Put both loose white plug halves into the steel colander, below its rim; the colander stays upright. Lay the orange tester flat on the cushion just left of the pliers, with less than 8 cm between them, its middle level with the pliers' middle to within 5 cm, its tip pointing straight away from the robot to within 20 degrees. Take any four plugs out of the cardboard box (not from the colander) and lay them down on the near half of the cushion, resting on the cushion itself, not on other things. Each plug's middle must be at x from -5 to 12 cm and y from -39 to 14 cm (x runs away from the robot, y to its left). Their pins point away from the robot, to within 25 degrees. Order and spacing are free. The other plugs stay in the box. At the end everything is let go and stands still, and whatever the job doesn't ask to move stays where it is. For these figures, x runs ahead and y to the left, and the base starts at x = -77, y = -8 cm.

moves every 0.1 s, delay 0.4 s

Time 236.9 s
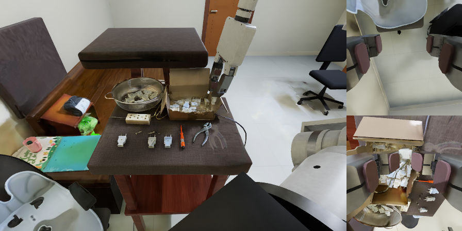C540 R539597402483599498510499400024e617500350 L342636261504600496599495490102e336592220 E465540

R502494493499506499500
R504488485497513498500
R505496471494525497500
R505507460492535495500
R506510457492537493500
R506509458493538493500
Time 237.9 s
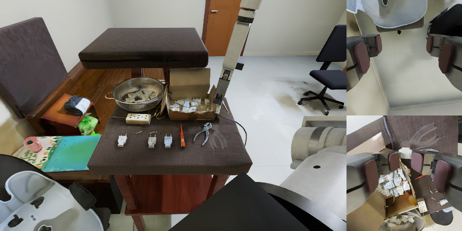C540 R542598381489599491444487418024e617493340 L342636261504600496599495490102e336592220 E465540

R508514460496532491500
R508516462497534490500
R507516472498525493500
R505516483499516495500
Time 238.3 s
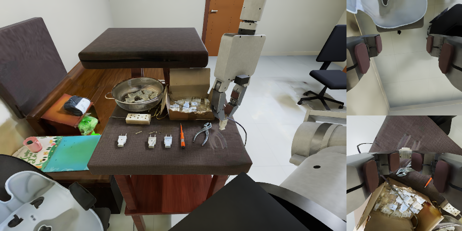C540 R543603365494599486411488456024e614487332 L342636261504600496599495490102e336592220 E465540

R503515491499508497500
R502515497
R501508500
hold
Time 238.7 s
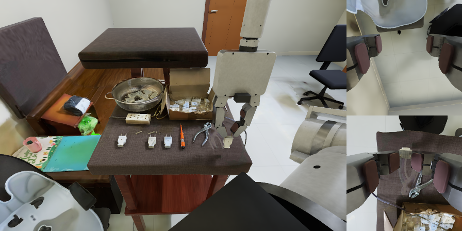C540 R546612350499598482400499501024e610481324 L342636261504600496599495490102e336592220 E465540

hold
hold
R500503502
R500506505
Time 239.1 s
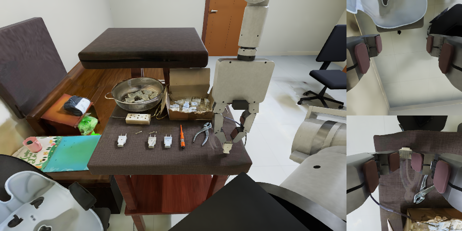C540 R546615350499598482400500503024e608481324 L342636261504600496599495490102e336592220 E465540

R500505507502500499500
R500503508503500499500
R500503511504500500500
R500505514504500500500
R500506514505500500500
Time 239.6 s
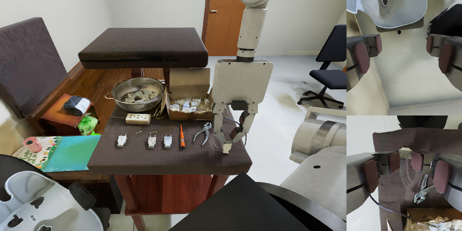C540 R546617351499599483400500503024e608481325 L342636261504600496599495490102e336592220 E465540

R500507514505500500500
R501509512505500500500
R501511510506500500500
R501510508505500500500
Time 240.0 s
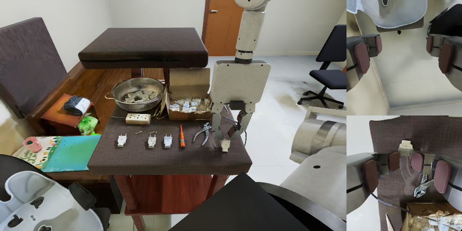C540 R546619357500599490400500502024e607480324 L342636261504600496599495490102e336592220 E465540

R501509506504500500500e488492487
R500509504504500500500e485491485
R502509504504500499500
R501505502
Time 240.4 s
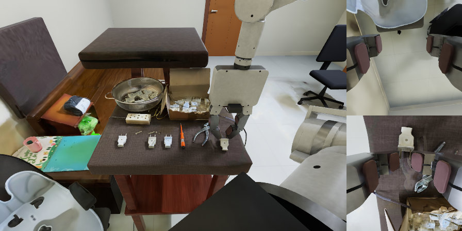C540 R546624362499600498400499502024e605479321 L342636261504600496599495490102e336592220 E465540

hold
R500500500500500500524e494496493
R500500500500500500524e493496492
R501499501501501500505
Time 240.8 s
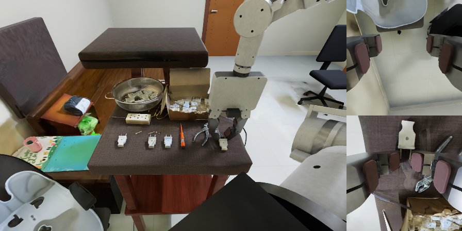C540 R546627363500600502400500502023e601477317 L342636261504600496599495490102e336592220 E465540

hold
hold
R500500500500500500505
hold
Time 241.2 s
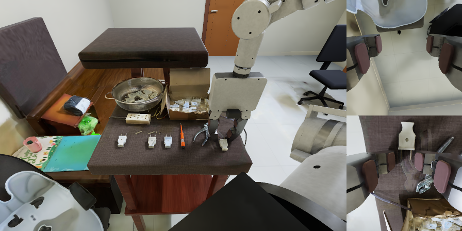C540 R546627364500600503400500503043e599476316 L342636261504600496599495490102e336592220 E465540

hold
hold
hold
hold
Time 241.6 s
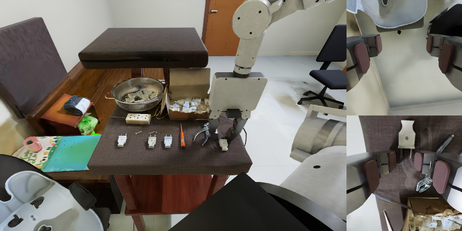C540 R546627364500600503400500503046e599476316 L342636261504600496599495490102e336592220 E465540

hold
hold
hold
hold
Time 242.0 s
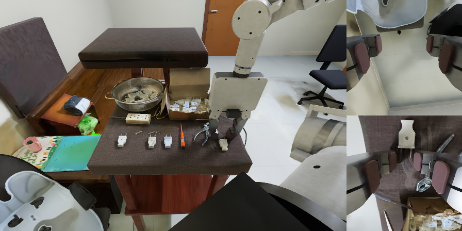C540 R546627364500600503400500503048e599476315 L342636261504600496599495490102e336592220 E465540

R500499500500500500505
hold
hold
hold
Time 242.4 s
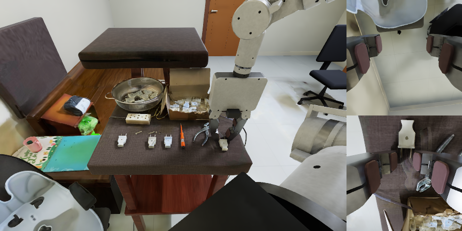C540 R546627364500600503400500503046e599476315 L342636261504600496599495490102e336592220 E465540

hold
hold
hold
hold
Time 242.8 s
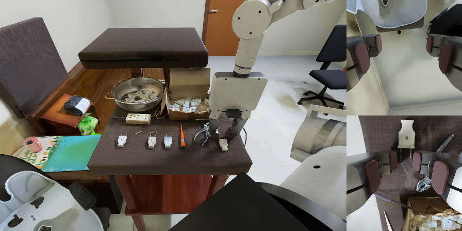C540 R546627364500600503400500503046e599476315 L342636261504600496599495490102e336592220 E465540

hold
hold
hold
hold
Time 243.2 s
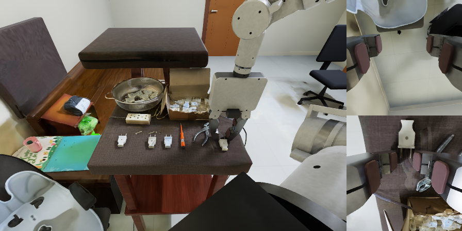C540 R546627364500600503400500503043e599476315 L342636261504600496599495490102e336592220 E465540

hold
hold
hold
hold
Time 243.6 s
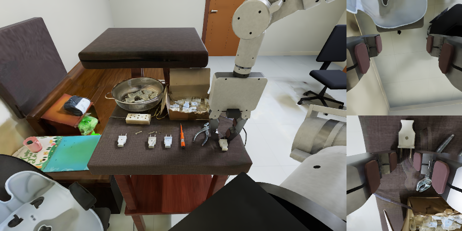C540 R546627364500600503400500503044e599476315 L342636261504600496599495490102e336592220 E465540

hold
hold
hold
hold
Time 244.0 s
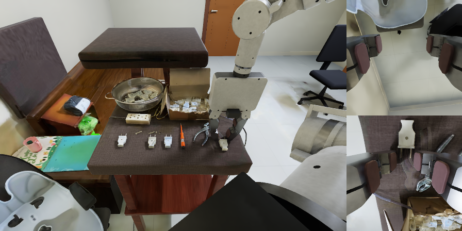C540 R546627364500600503400500503044e599476315 L342636261504600496599495490102e336592220 E465540

hold
hold
R500500500500500500505
hold
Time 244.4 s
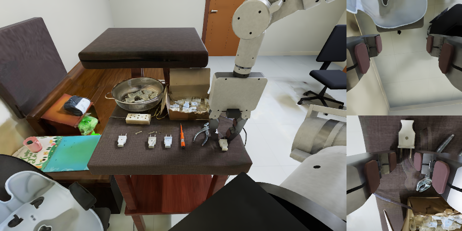C540 R546627364500600503400500503044e599476315 L342636261504600496599495490102e336592220 E465540

hold
hold
hold
hold
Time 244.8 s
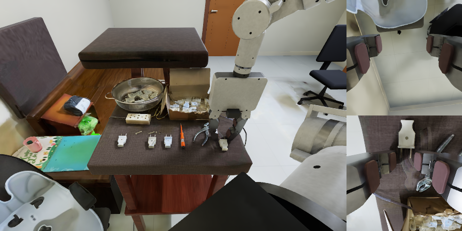C540 R546627364500600503400500503045e599476315 L342636261504600496599495490102e336592220 E465540

hold
hold
hold
hold
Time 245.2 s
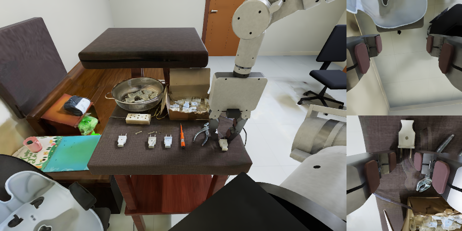C540 R546627364500600503400500503048e599476315 L342636261504600496599495490102e336592220 E465540

hold
hold
hold
R500499500500500500505
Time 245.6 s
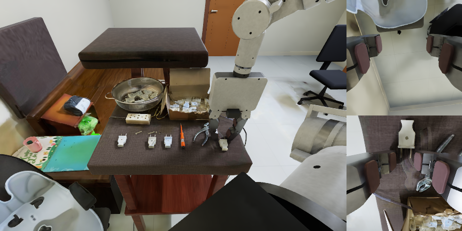C540 R546627364500600503400500503048e599476315 L342636261504600496599495490102e336592220 E465540

hold
hold
hold
hold
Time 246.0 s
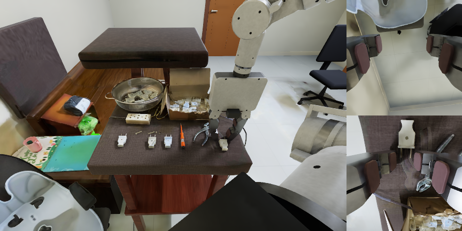C540 R546627364500600503400500503048e599476315 L342636261504600496599495490102e336592220 E465540

hold
hold
hold
hold
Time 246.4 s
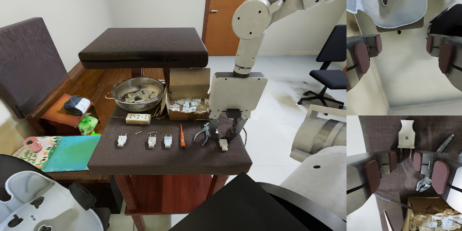C540 R546627364500600503400500503047e599476315 L342636261504600496599495490102e336592220 E465540

R500500499500500500505
hold
hold
hold
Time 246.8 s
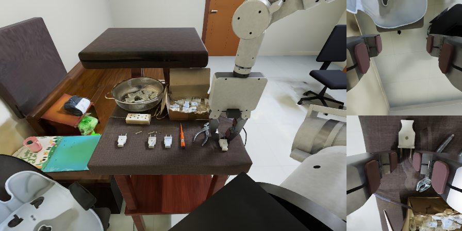C540 R546627364500600503400500503048e599476315 L342636261504600496599495490102e336592220 E465540

R500499500500500500505
R500499500
hold
hold
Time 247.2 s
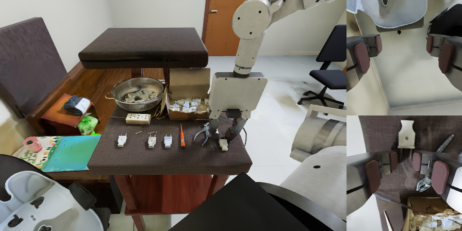C540 R546627364500600503400500503047e599476315 L342636261504600496599495490102e336592220 E465540

hold
hold
hold
hold
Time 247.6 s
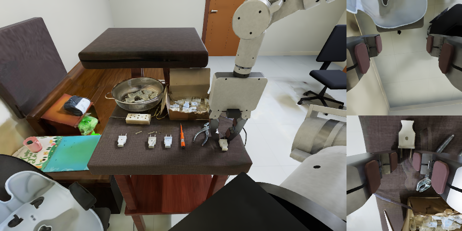C540 R546627364500600503400500503044e599476315 L342636261504600496599495490102e336592220 E465540

hold
hold
hold
hold
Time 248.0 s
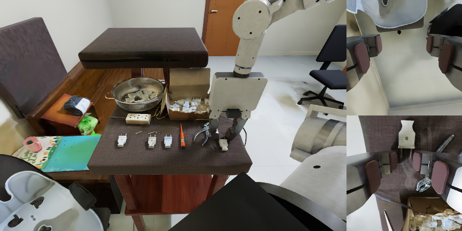C540 R546627364500600503400500503044e599476315 L342636261504600496599495490102e336592220 E465540

hold
R500500500500500500505
hold
hold
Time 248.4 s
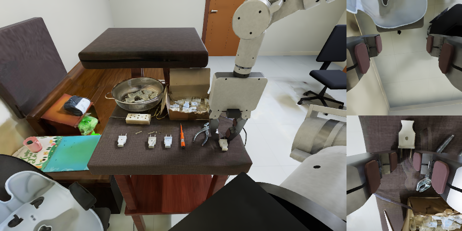C540 R546627364500600503400500503043e599476315 L342636261504600496599495490102e336592220 E465540

hold
hold
hold
hold
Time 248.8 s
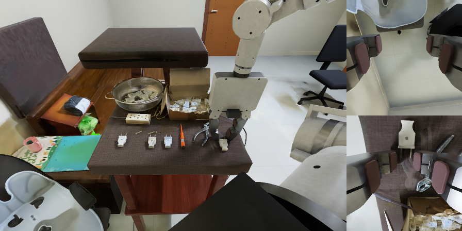C540 R546627364500600503400500503043e599476315 L342636261504600496599495490102e336592220 E465540

hold
hold
hold
hold
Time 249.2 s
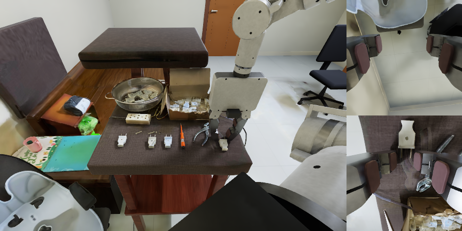C540 R546627364500600503400500503044e599476315 L342636261504600496599495490102e336592220 E465540

hold
hold
R500499500500500500505
hold
